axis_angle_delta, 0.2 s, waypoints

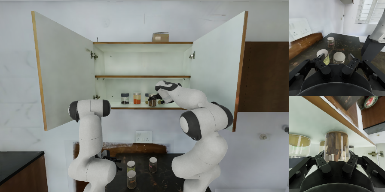R 522 -92 735, 71 57 -41, -63 78 0, 77. L 317 186 212, 30 -86 -41, -95 -32 -3, 85. Camera -577 21 919, 99 -3 -14, -3 -100 0

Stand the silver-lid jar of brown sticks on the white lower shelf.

right position: 1.7 0.3 -0.6; rotation: -0.24 0.61 -0.76 1.0; gripper: 5.1
left position: -0.6 1.4 -6.8; rotation: 0.14 0.99 -0.08 1.7; gripper: 8.5
